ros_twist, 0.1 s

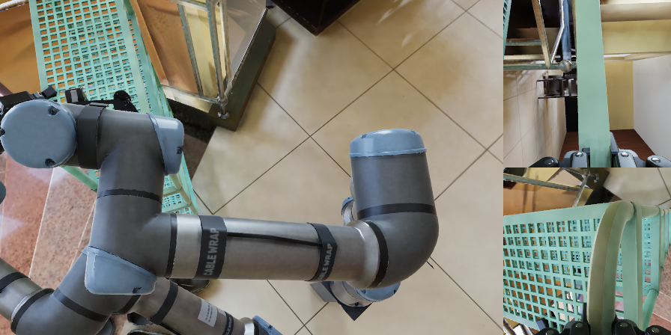R 593 68 961, 50 -12 -86, -76 40 -51, 17. L 769 99 887, 3 -100 2, -4 2 100, 18. Camera 158 38 1580, 26 -22 -94, -65 -76 0

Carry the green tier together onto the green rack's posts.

right_twist: {linear: {x: 0.002, y: 0.000, z: -0.010}, angular: {x: 0.00, y: 0.00, z: 0.00}}
right_gripper: {position: 0.000}
left_twist: {linear: {x: -0.002, y: 0.004, z: -0.008}, angular: {x: 0.00, y: 0.00, z: 0.00}}
left_gripper: {position: 0.000}
